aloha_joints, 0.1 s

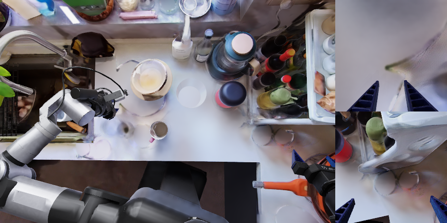R joints -8 -77 -33 -138 -84 94 -57, 340 -326 512, 56 10 -82, 17 -99 0, 103. L joints 18 82 4 -116 79 60 116, 269 403 271, 20 -16 -97, -70 -71 -2, 37. Camera 285 108 1149, 4 7 -100, 35 -94 -5
[0.308, 1.437, 0.067, -2.019, 1.379, 1.045, 2.024, 0.36, -0.136, -1.337, -0.578, -2.408, -1.469, 1.641, -0.989, 1.00]

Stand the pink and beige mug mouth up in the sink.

[0.072, 1.444, -0.088, -2.016, 1.398, 1.149, 2.066, 0.35, -0.136, -1.337, -0.578, -2.408, -1.469, 1.641, -0.989, 1.00]
